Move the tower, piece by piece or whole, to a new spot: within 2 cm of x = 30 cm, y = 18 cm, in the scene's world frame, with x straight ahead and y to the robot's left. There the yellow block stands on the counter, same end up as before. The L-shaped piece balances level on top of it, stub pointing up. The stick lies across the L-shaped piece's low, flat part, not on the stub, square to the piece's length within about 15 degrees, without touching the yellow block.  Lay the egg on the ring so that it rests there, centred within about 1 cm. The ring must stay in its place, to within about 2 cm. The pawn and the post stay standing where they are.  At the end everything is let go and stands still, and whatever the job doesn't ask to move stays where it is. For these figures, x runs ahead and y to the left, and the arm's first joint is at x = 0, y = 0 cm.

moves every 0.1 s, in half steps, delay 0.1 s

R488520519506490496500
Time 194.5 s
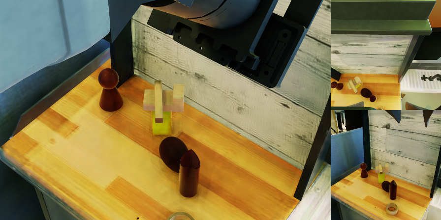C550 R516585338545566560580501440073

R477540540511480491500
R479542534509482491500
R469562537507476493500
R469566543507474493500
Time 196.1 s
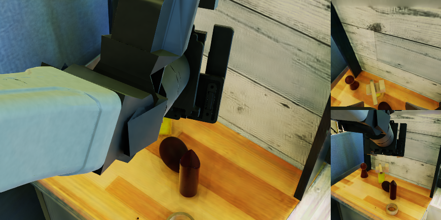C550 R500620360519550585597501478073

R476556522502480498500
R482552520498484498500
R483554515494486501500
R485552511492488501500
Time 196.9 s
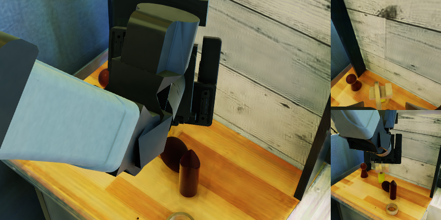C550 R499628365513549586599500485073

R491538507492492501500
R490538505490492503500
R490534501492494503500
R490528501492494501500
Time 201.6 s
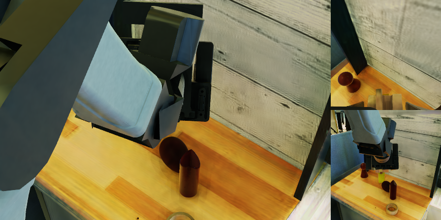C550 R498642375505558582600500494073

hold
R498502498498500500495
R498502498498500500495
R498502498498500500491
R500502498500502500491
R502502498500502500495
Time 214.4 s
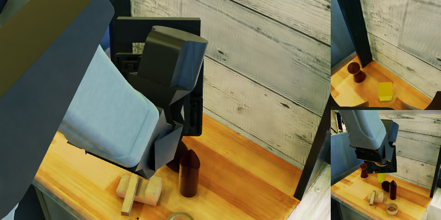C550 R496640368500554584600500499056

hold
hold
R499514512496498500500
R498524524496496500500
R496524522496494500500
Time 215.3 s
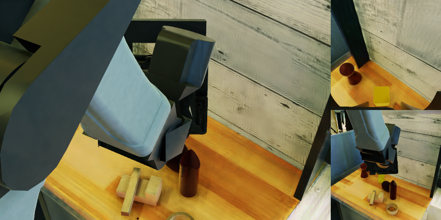C550 R498646372499556583600501500056

R485510515498494498500
R487510515
R489514515498494500500
R487514511
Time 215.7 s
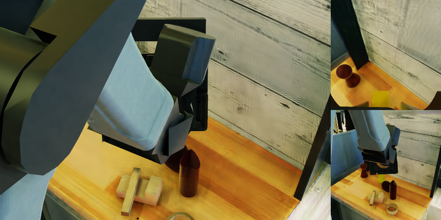C550 R498647374498557582600500502056

R489510509
R491508509498496500500
R491504509
R491504507
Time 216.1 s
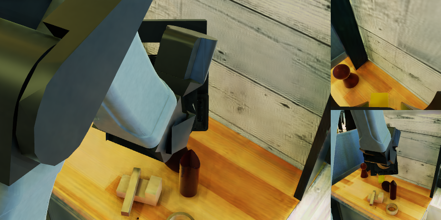C550 R499649376498557582600500502056

R488504501
R486506499
R486506499
R486506499
R486506499
R488504499
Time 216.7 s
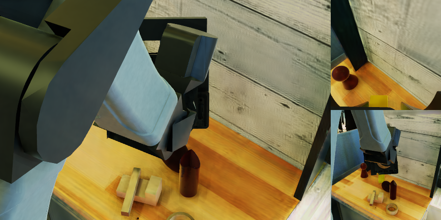C550 R498649376497557582600500503056

R494504499
R498504496
R500504496
R500504496
R500504496
R500504496
R500504496
R500504496
R500502496
hold
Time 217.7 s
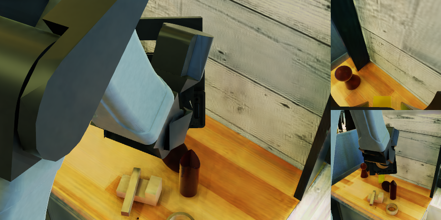C550 R497649376497557582600500504056

hold
hold
hold
R500500500500502500495
R500500500500502500495
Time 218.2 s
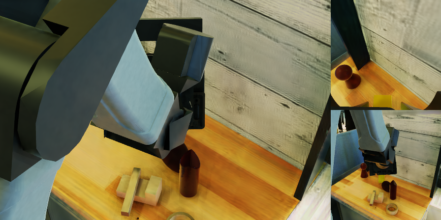C550 R497649376497558581600500504054

R500500500500500500491
R500500500500500500491
R500500500500500500495
R500500500500500500491
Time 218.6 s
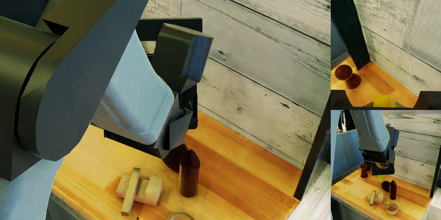C550 R497649376497558581600500504041

R500500500500500500491
R500498500500500500491
R500500500500502500491
R500500500500502500491
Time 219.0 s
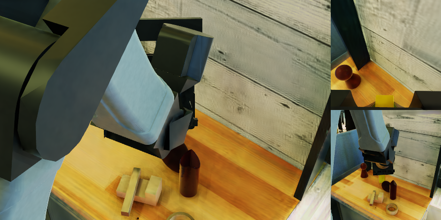C550 R497649376496558581600500504027

R500500500500500500491
R500500500500502500495
R500500500500502500495
R495490488498504500495
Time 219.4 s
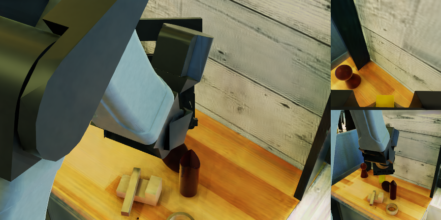C550 R497649376496558581600500504027

R490480477496506500505
R473468462498510500500
R456458450502514500500
R445458444506518498500
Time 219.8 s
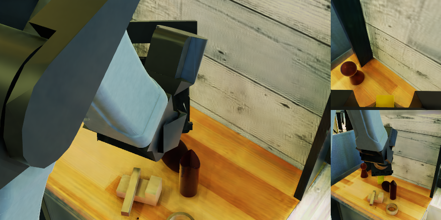C550 R492648371497560580600501503027

R443460447508520497500
R467464467512520497500
R474468474514520497500
R480468482516522497500
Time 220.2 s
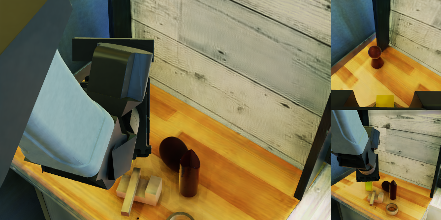C550 R482647361500562578600502499027

R483468485516518497500
R483470491518516496500
R492472497518516496500
R492474495518516496500
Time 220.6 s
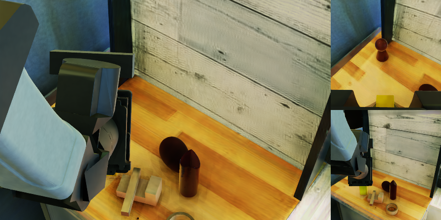C550 R477648356504562578600501495027

R496472502516514497500
R501472506516512499500
R503476508516510499500
R501482506514508499500
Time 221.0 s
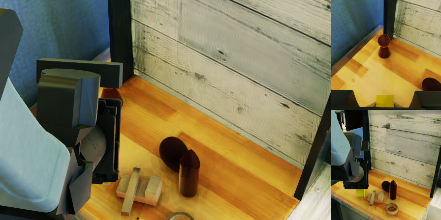C550 R475649354506562578600500492027

R498484504512508499500
R498486504512506499500
R499490508512506499500
R499492512512504499500
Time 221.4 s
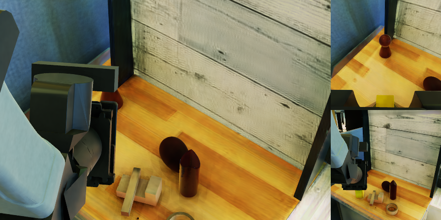C550 R474649354507560579600500491027

R501492512510504499500
R503492510508504499500
R504490506508506499500
R504490506508506499500
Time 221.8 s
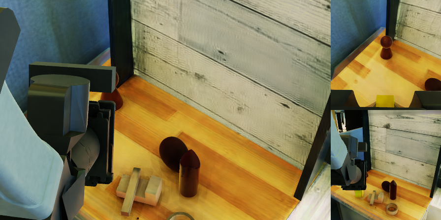C550 R473649355506559580600500492027

R504490506508506499500
R504492506506504499500
R504494504506504499500
R502496502
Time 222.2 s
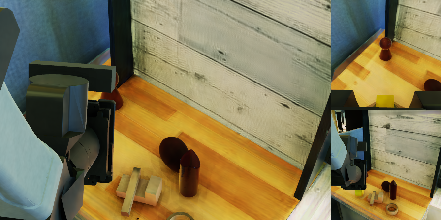C550 R474648356508557581600500490027

R502498500
hold
hold
hold
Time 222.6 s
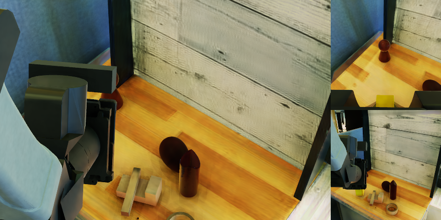C550 R474648356509556582599500489027

hold
R500504500498500500490
R500506500
R500506500496500500490
R500504502
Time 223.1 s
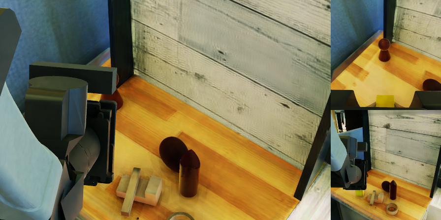C550 R474649355509557582599500489026

hold
hold
R500500504500500500540
R500498504500500500540
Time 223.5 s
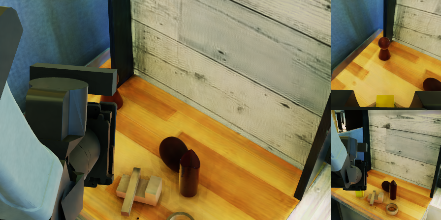C550 R474649355509557581599500489034

R500498504500500500532
R500498504500500500510
R500498504
R500498504
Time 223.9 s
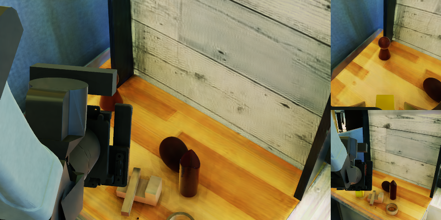C550 R474649355509558581599500489066

R500498504
hold
hold
hold
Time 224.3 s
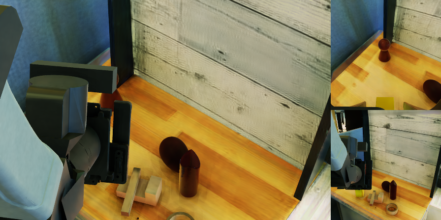C550 R474648356509557582599500489066

R500504498
R500504498
R500504498
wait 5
R501484486504500500507
R502468474508502499507
R512448447514508499500
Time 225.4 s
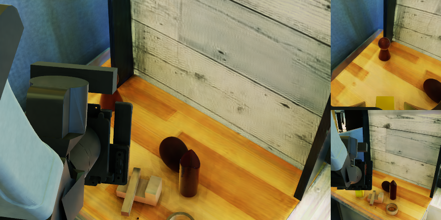C550 R474648355509557582599500489072

R523434422516516499500
R537444417518520498500
R554462421516522499500
R563496432510522497500
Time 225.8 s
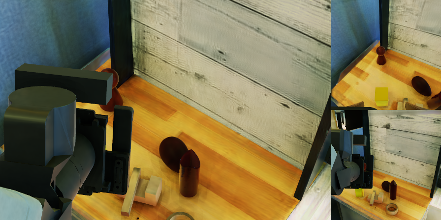C550 R478636346516546588598500482072

R555518443508518497500
R535518463506508498500
R521516488508502497500
R513508509510498495500
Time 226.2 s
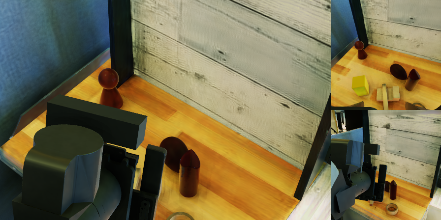C550 R486640338526547584595501470072

R511510515508496495500
R511502515510496495500
R511488517513498493500
R510484519513496493500
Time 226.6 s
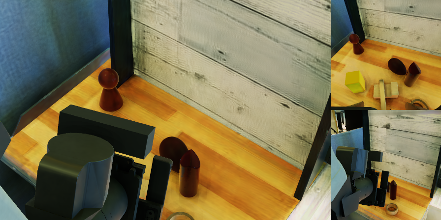C550 R487646338526551582595501469072

R507486517512496495500
R505490516508496495500
R505494516506496496500
R506490518506496496500
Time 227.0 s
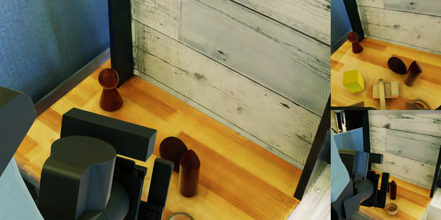C550 R487648339526551582595501469072

R506486518508496495500
R503482516510496495500
R503482512508496495500
R503484512508496495500
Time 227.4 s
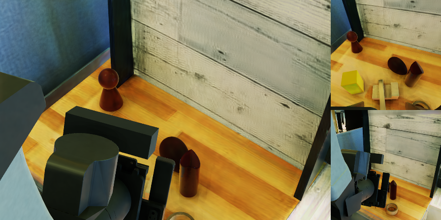C550 R487648339526552581595501469072

R505482512508496495500
R503482512508496495500
R503484510508496495500
R503484510508496495500
R501486508506496498500
R500492504
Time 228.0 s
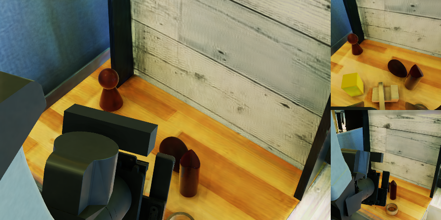C550 R488647341526549583595500470072

R500496502
R502496502
R502496500
hold
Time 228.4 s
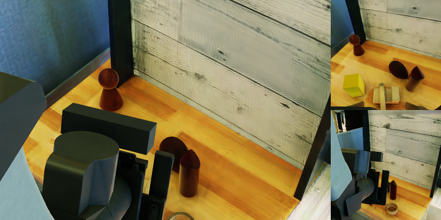C550 R487647341525549584596500471072

hold
hold
R500504498
R500504498
hold
hold
hold
R500504498
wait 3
R503518508494500502500
R505532516490500503500
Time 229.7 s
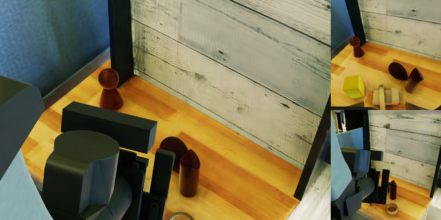C550 R488646341525548584596500471072

R505532516492500503500
R505528514492498503500
R505522514494498501500
R506520518
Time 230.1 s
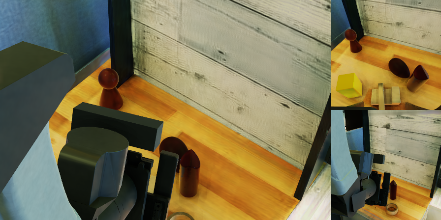C550 R489651343524554581596501471072

R501520512496498500500
R501518506494498501500
R501516508
R501518512494498501500
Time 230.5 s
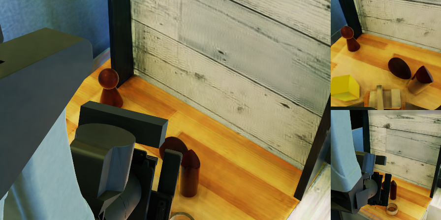C550 R489653345524555580596500471072

R498522504492498501500
R498518504494498501500
R498520502494498501500
R496520498492498501500
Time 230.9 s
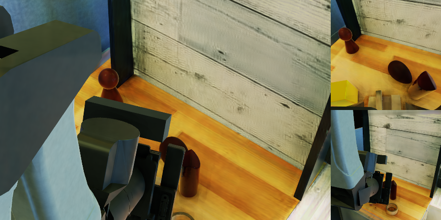C550 R490655347524556579596500471072

R496514498
R496510498
R496510496
R496512494
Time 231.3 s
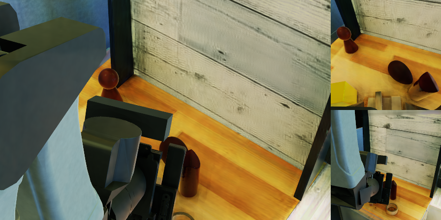C550 R490655347524556579596500471072

R496512494
R493512493
R495512492
R495510492
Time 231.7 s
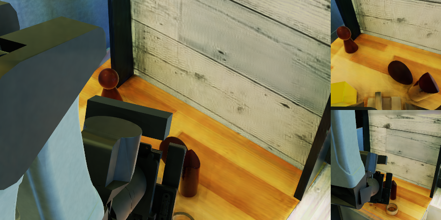C550 R490656347523557579596500472072

R498508494
R500504498
hold
hold
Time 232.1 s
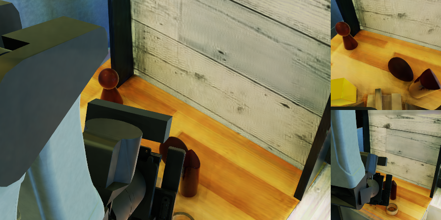C550 R490657346523559578596500472072

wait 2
R500498500502500500495
R500498502502500500495
R500498500502500500491
R500498502502500500491
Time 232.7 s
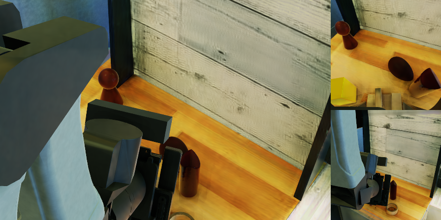C550 R490657346523559578596500472066

R500496502502500500495
R500496502502500500491
R500496502502500500491
R500496502502500500491
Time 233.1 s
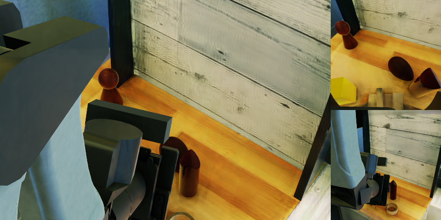C550 R490657346523559578596500472054

R502496502502500500491
R502496502502500500495
R500496502502500500495
R496486500502498500495
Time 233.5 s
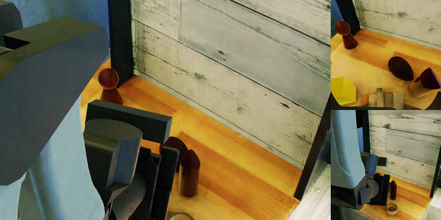C550 R490657346523559578596500472054

R496476498502498500505
R493460493500496502500
R489450485496494502500
R478444482492488503500
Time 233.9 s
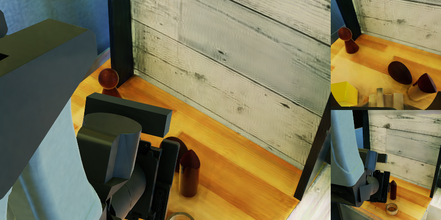C550 R490650348523555580596500472054

R470448476488484505500
R460452483486482505500
R455450494488482505500
R447456509490484503500
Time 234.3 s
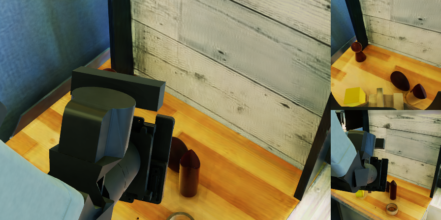C550 R487639348519554582597499478054

R443464517492486503500
R446486523492490503500
R456500522494494504500
R475506514494500504500
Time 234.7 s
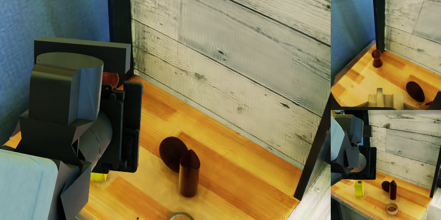C550 R477634353509554584599499489054

R485516513494504502500
R487516515496504502500
R488510519
R494504519
